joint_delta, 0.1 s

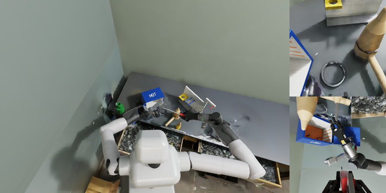R joints 67 107 -73 -119 -111 -12 -49, 355 -249 291, 44 75 -50, -87 50 -2, 18. L joints -64 19 85 -79 -63 43 -3, 497 -100 59, 31 -53 -79, -89 -46 -4, 27. Camera -161 42 1340, 56 -2 -83, -6 -100 -2

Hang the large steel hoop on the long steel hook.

R500500500500500500500482 L535469469513449485615501
